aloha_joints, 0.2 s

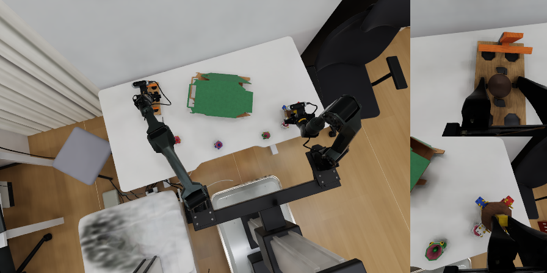R joints 26 111 -11 44 -42 -12, 249 -303 127, 56 -25 -79, -11 -97 22, 19. L joints 14 160 -127 -20 30 33, 598 412 41, 48 -5 -88, -10 -100 1, 66. Camera 42 257 1255, 20 -6 -98, -29 -96 0
[0.240, 2.798, -2.209, -0.349, 0.524, 0.583, 0.66, 0.450, 1.945, -0.191, 0.761, -0.738, -0.218, 0.19]

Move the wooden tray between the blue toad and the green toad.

[0.241, 2.761, -2.193, -0.357, 0.518, 0.585, 0.43, 0.542, 1.996, -0.166, 0.847, -0.836, -0.180, 0.01]
